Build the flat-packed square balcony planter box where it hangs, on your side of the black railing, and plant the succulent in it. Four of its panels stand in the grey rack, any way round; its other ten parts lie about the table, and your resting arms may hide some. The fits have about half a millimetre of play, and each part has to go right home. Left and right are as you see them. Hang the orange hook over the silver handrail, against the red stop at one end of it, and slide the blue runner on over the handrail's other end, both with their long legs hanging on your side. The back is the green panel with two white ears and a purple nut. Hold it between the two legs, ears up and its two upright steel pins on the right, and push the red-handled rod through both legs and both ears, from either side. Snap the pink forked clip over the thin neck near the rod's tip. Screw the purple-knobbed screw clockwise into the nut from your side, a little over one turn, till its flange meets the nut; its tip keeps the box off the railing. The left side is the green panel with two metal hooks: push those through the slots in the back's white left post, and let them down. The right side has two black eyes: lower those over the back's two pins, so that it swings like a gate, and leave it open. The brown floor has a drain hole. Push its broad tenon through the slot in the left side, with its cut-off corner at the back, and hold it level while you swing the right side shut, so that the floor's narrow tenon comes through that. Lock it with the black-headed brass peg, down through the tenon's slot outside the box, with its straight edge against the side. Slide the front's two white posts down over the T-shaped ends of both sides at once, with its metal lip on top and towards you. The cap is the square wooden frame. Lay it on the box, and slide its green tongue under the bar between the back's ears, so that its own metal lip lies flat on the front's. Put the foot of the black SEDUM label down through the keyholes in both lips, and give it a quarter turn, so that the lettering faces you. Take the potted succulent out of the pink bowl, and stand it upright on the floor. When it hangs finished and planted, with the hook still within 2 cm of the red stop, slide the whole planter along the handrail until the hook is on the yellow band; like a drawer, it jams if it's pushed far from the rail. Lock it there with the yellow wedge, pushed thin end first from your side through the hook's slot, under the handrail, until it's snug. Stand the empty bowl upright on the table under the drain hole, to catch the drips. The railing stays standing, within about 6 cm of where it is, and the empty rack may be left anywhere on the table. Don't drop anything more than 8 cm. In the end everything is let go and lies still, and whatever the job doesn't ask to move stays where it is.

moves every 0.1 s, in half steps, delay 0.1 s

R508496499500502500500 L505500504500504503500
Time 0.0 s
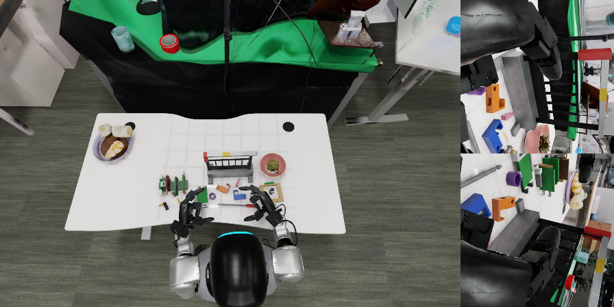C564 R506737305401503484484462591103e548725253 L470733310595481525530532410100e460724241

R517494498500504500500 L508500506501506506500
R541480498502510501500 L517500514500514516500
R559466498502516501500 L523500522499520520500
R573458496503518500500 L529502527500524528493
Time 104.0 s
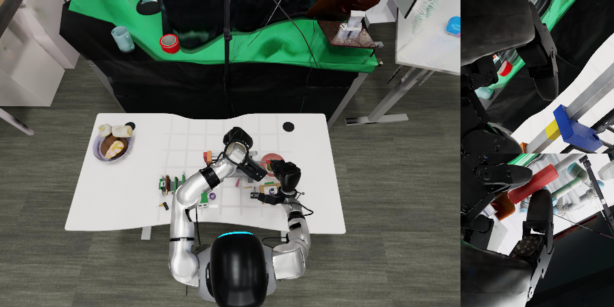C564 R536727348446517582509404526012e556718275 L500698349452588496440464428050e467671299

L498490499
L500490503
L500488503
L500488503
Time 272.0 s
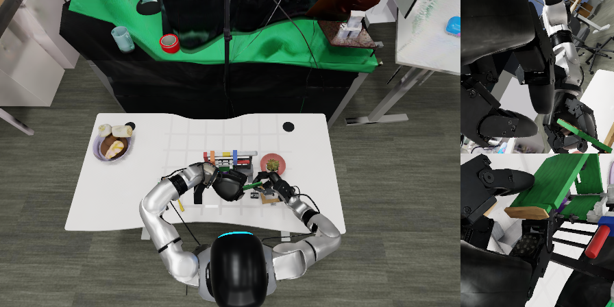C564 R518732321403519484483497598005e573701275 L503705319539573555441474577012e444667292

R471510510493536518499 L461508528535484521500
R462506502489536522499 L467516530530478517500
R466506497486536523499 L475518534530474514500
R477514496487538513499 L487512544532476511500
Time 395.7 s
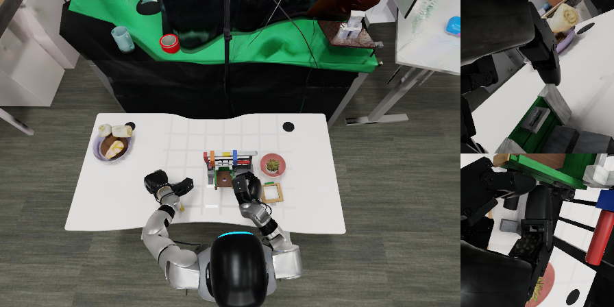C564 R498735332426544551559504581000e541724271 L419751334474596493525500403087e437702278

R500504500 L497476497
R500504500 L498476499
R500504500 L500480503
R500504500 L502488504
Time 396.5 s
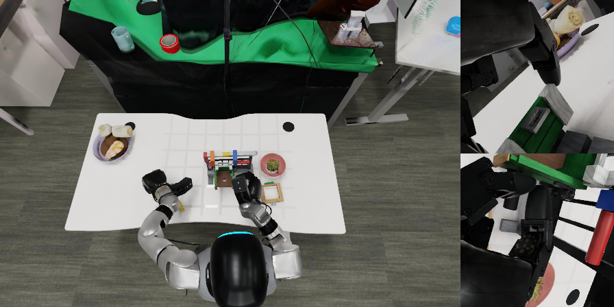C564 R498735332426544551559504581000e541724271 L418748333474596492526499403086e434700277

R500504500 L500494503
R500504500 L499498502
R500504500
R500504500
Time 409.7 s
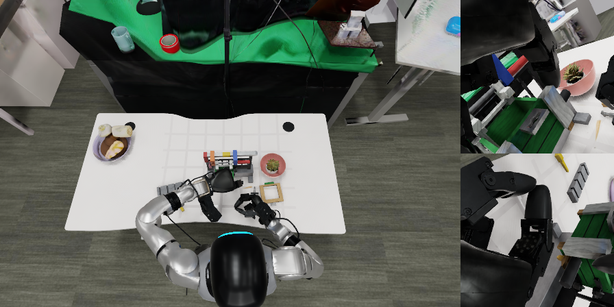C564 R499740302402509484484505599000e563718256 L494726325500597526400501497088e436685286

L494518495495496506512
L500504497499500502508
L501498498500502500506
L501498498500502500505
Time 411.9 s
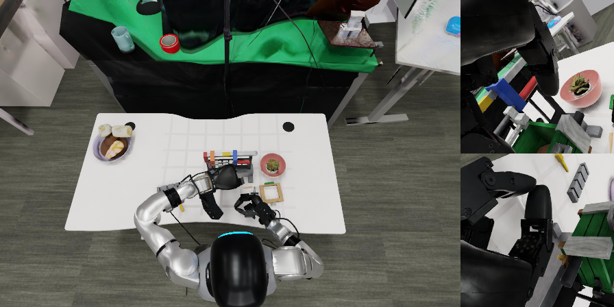C564 R499740302402509484484505599000e563718256 L496716327495595532400495500055e437680288

L492506516502500507462
L496502507500504500473
L496502499498512496474
L490508494495516496484
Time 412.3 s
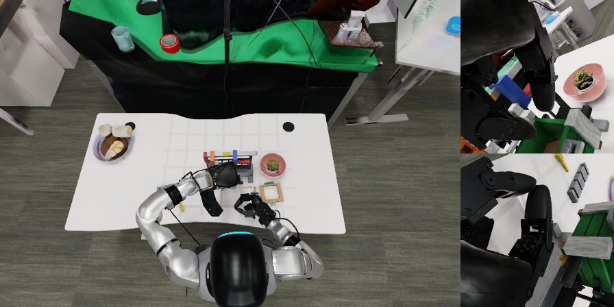C564 R499740302402509484484505599000e563718256 L495717329493594533400492502013e438679289

L484518494496514499494
L481526495494512501500
L487528497497506500500
L490532497
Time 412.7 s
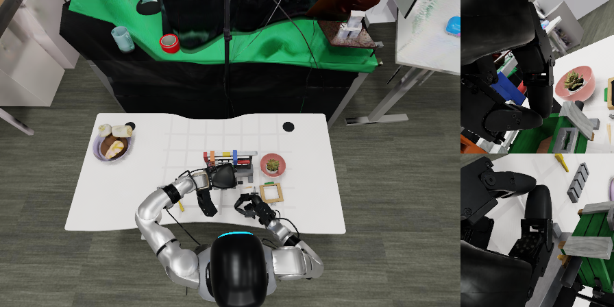C564 R499740302402509484484505599000e563718256 L493719328496595532401492510000e438679289

L496522499
L499518502
L500518503
L500516500
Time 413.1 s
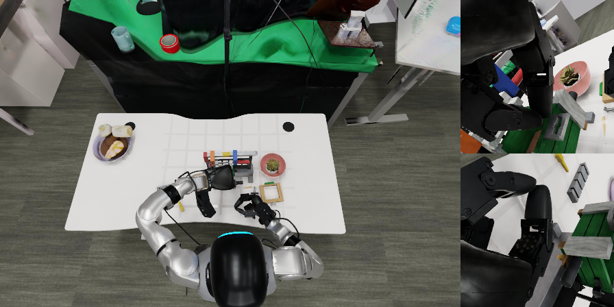C564 R499740302402509484484505599000e563718256 L492723327496595532401492511000e438681288

L499516502
L497520500
L497518500
L494522501
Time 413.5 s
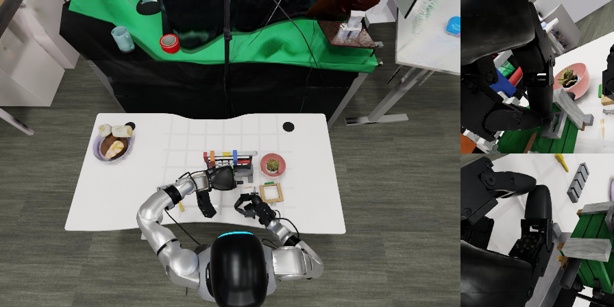C564 R499740302402509484484505599000e563718256 L493723327498595532401494512000e438682289

L493526499496498505500
L493526499496498505500
L490524499495496506500
L488524498495496506500
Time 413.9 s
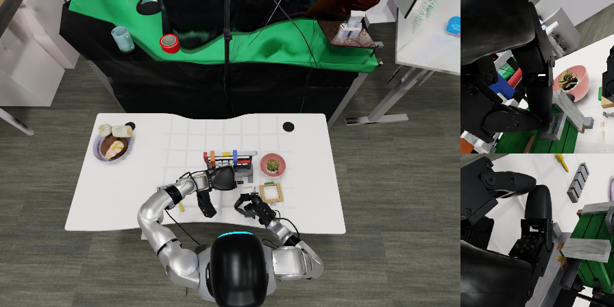C564 R499740302402509484484505599000e563718256 L494723328500595533401495513000e439682289

L488524498495496506500
L488524498495496506500
L488524498496496507500
L488522498496496507500
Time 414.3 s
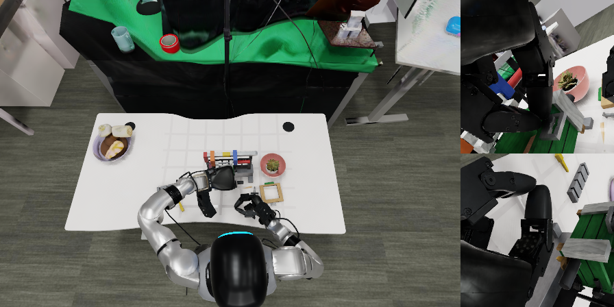C564 R499740302402509484484505599000e563718256 L494724328500595533401496513000e439682289

L488524498496496507500
L488524498496496507500
L488524498496496507500
L488524498496494507500
L488524498495494506500
L488522498495494506500
L488524498495496506500
L488524498495496506500
L488512498495496506500
L488502498495494506500
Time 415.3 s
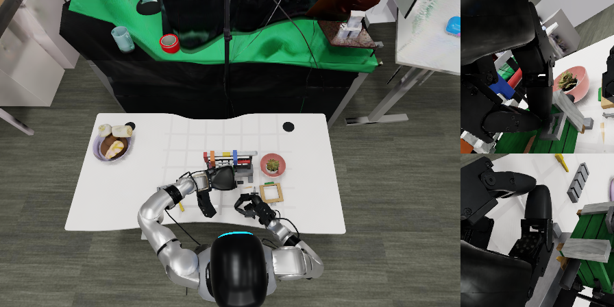C564 R499740302402509484484505599000e563718256 L494723328500595533401496513000e439682289

L490488497495494506500
L491474498496496502500
L490466497499502502500
L491462498503506503500
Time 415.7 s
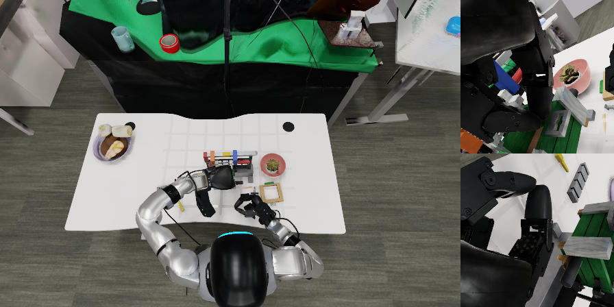C564 R499740302402509484484505599000e563718256 L492722328495595532401491511000e438680289

L500486497502502501500
L513510497497496497500
L516524500494494495500
L509528502495496496500
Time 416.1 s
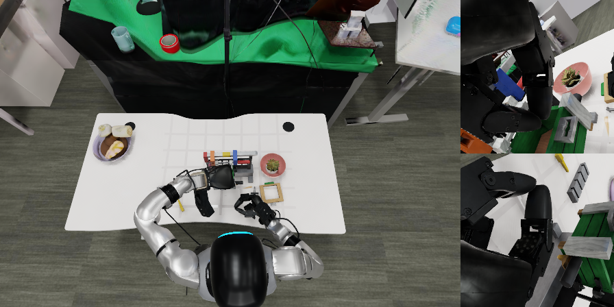C564 R499740302402509484484505599000e563718256 L492720327495594532401490512000e437679288

L500522503
L497518503
L499516502
L500520500
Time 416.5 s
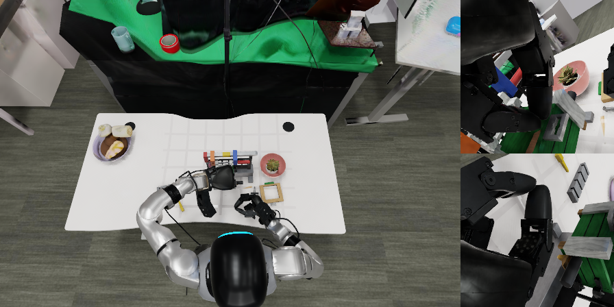C564 R499740302402509484484505599000e563718256 L493723327495595531401491512000e438681289

L500520500
L499522502
L494526501
L494530501
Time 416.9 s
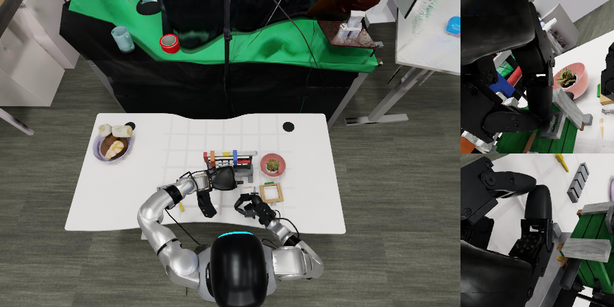C564 R499740302402509484484505599000e563718256 L494724327498595532401493513000e439682289

L493532499496496505500
L490532499496494505500
L488532498495494506500
L488532498495494506500
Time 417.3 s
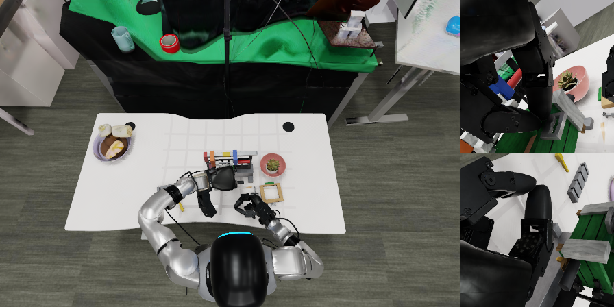C564 R499740302402509484484505599000e563718256 L494724328500594533401495514000e439682289

L487532497494494508500
L487530497494494508500
L487532497494494508500
L487530497494494508500
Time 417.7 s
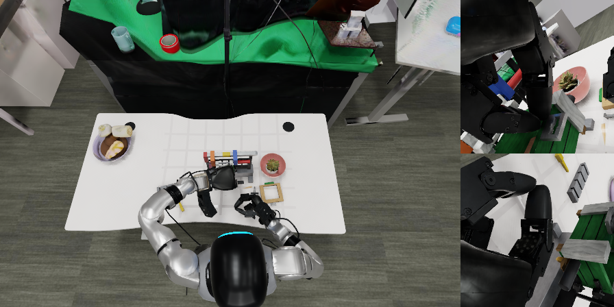C564 R499740302402509484484505599000e563718256 L494724328500594533401496513000e439682289

L488530495494494508500
L487530494494494508500
L487530494494494508500
L485530496494494508500
L485530496494494508500
L485530496494494508500
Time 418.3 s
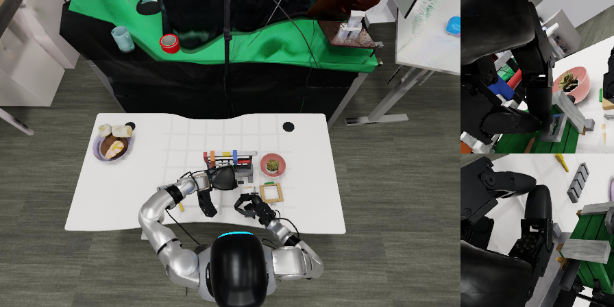C564 R499740302402509484484505599000e563718256 L495724328501594533401496513001e439682289

L487530494494494508500
L485530496495494509500
L487518494494496508500
L487506494494496508500
L491490492493496505500
L498472493494498498500
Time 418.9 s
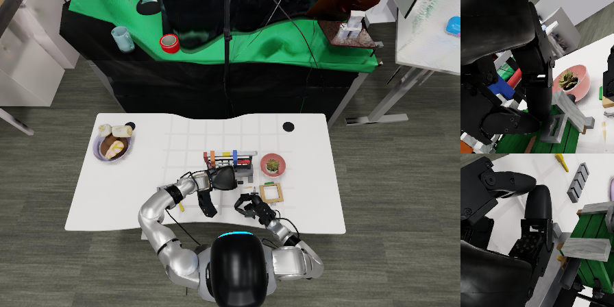C564 R499740302402509484484505599000e563718256 L494724328498594533401494512001e439682289

L518448491496504486500
L538428492499510476500
L515452497501504490500
L488480505501496506500
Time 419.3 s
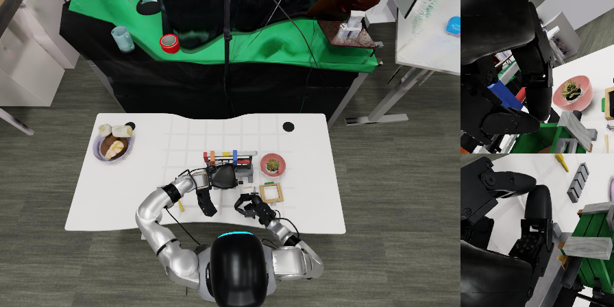C564 R499740302402509484484505599000e563718256 L496716327503595532401498514001e438679289

L476518504497492513500
L482538500495494512500
L490536499496496507500
L493534502499496504500
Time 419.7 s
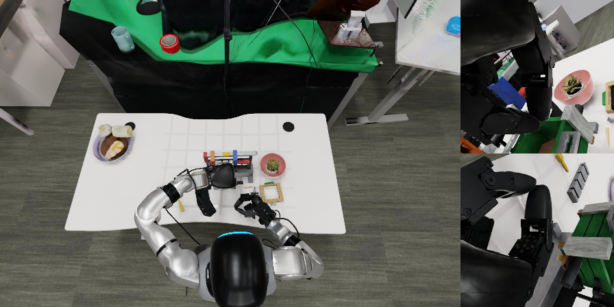C564 R499740302402509484484505599000e563718256 L493718327497595531401493512001e438678289

L496534502
L499528502
L499520502
L497518503
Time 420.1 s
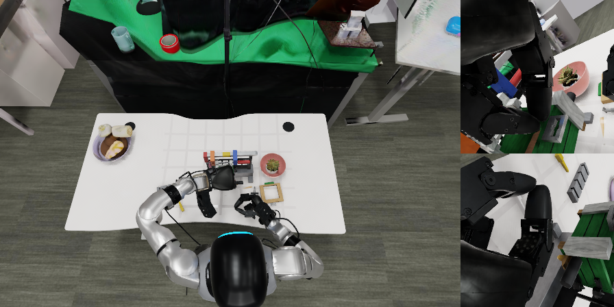C564 R499740302402509484484505599000e563718256 L493722327495595531401492511001e438681289

L499522502
L499522502
L497524500
L494530501
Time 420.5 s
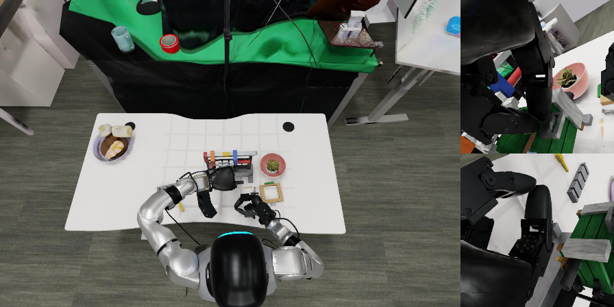C564 R499740302402509484484505599000e563718256 L494724327498595532401493512001e438682289

L493534499496496505500
L490538499495496506500
L488536498495496506500
L488534495494496508500
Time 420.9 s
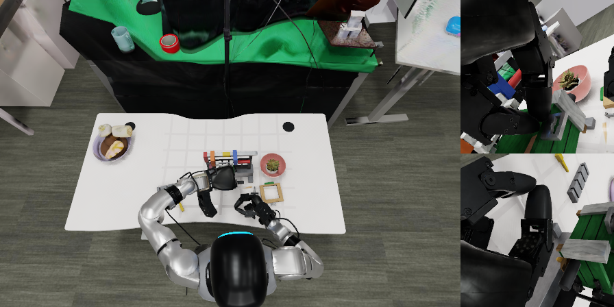C564 R499740302402509484484505599000e563718256 L494724328500594534401496513001e439682289

L487534494492496509500
L485534493492496509500
L485532493492496509500
L485532493492496509500
